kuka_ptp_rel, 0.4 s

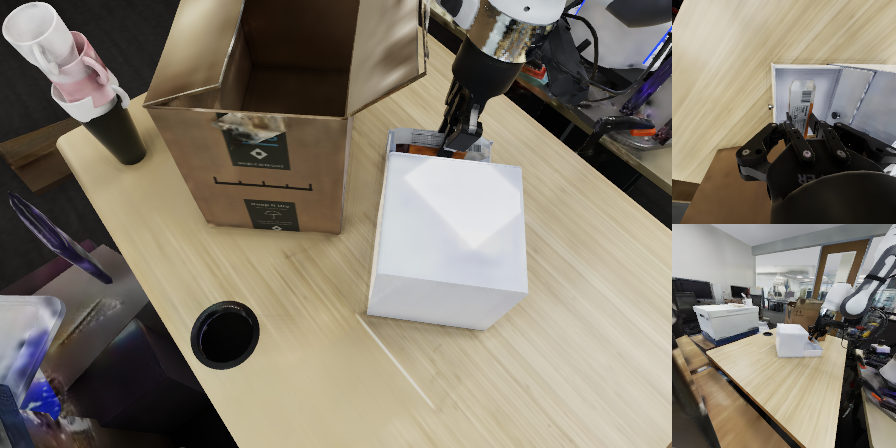R joints -29 2 24 -160 -7 175 53, 434 -25 89, 21 -2 -98, 75 65 14, 34. Camera 819 174 620, -30 -34 -89, -75 66 0

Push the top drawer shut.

PTP_REL {A1 7.42, A2 6.71, A3 -11.52, A4 2.86, A5 -22.98, A6 3.70, A7 18.61}
